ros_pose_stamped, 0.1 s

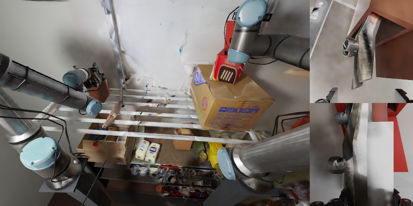R 486 -447 593, 84 -53 -14, 53 85 0, 66. L 564 473 282, 93 21 -30, -28 94 -22, 87. Camera -253 2 679, 76 2 -65, 2 -100 -1
right_pose: {position: {x: 0.4864, y: -0.4470, z: 0.5933}, orientation: {x: 0.210, y: 0.726, z: -0.180, w: 0.630}}
right_gripper: {position: 0.0662}
left_pose: {position: {x: 0.5644, y: 0.4726, z: 0.2823}, orientation: {x: -0.179, y: 0.785, z: -0.003, w: 0.594}}
left_gripper: {position: 0.0870}

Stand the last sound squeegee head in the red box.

right_pose: {position: {x: 0.4881, y: -0.4485, z: 0.5676}, orientation: {x: 0.213, y: 0.729, z: -0.182, w: 0.625}}
right_gripper: {position: 0.0256}
left_pose: {position: {x: 0.5645, y: 0.4727, z: 0.2823}, orientation: {x: -0.179, y: 0.784, z: -0.003, w: 0.594}}
left_gripper: {position: 0.0874}
